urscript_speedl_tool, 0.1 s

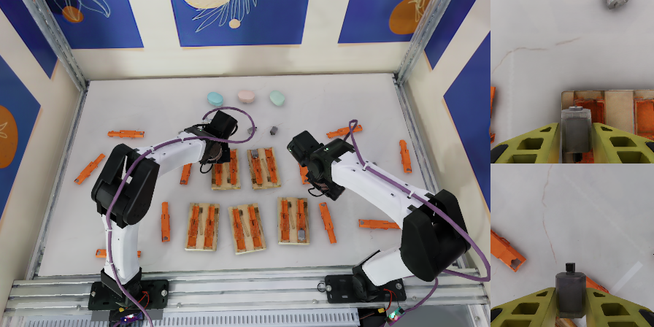R 218 846 437, 31 90 30, 71 -1 -70, 19. L -110 916 581, -4 88 47, 100 2 4, 19. Camera 954, -1 86 51, 100 2 0

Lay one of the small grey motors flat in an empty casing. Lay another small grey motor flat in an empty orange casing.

speedl(in_tool([-0.255, -0.074, -0.116, 0.49, -0.02, -1.01]), a=5) # right
rq_move(240) # right
speedl(in_tool([-0.016, -0.004, 0.022, 0.00, 0.00, 0.00]), a=5) # left
rq_move(234) # left
